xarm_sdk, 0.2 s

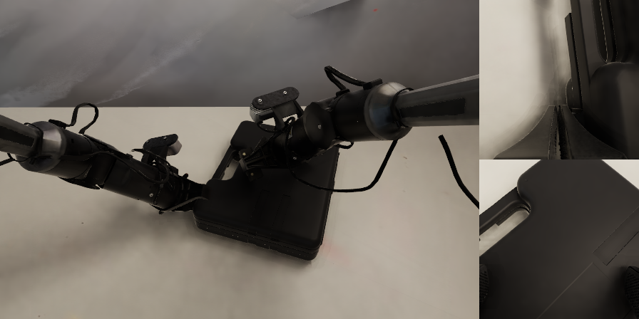R 471 -63 69, 55 27 -79, 45 -89 0, 100. L 410 74 13, 30 -56 -77, -38 -81 44, 0. Camera 12 -11 492, 73 1 -68, 0 -100 -2
right.set_servo_cartesian([470.7, -63.3, 68.7, 179.9, -37.6, 26.7])
right.set_gripper_position(850)
left.set_servo_cartesian([410.3, 74.0, 13.1, 150.4, -27.1, -10.6])
left.set_gripper_position(0)

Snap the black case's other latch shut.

right.set_servo_cartesian([460.8, -69.3, 59.0, 179.9, -35.4, 26.7])
left.set_servo_cartesian([403.7, 62.8, 11.9, 149.5, -26.1, -11.1])
